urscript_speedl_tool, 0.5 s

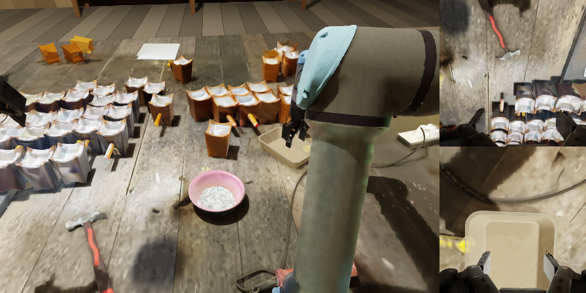R 271 629 821, 0 100 0, -78 0 -62, 69. L -414 298 448, -5 89 45, -99 0 -12, 87. Camera 713, 0 62 78, 100 0 0

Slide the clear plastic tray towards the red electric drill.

speedl(in_tool([-0.001, 0.002, 0.000, 0.00, -0.01, -0.01]), a=5) # right
rq_move(53) # right
speedl(in_tool([0.000, 0.000, 0.000, 0.00, 0.00, 0.00]), a=5) # left
rq_move(1) # left
